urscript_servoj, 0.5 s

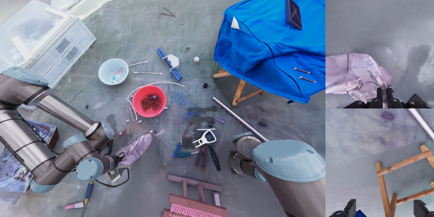R joints 25 -114 103 -91 -63 -64, 380 -741 411, 48 3 -87, -3 100 2, 88. L joints -38 -133 143 -98 -95 -172, -31 300 143, -5 7 -100, -69 72 9, 9. Camera 106 7 870, 28 6 -96, 8 -100 -4
servoj([0.4326, -1.9818, 1.8019, -1.5931, -1.1027, -1.1130]) # right
rq_move(0) # right
servoj([-0.6655, -2.3230, 2.4915, -1.7180, -1.6565, -3.0017]) # left
rq_move(229) # left

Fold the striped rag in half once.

servoj([-0.0588, -1.7670, 2.1919, -1.7654, -1.7969, -2.3384]) # left
rq_move(255) # left
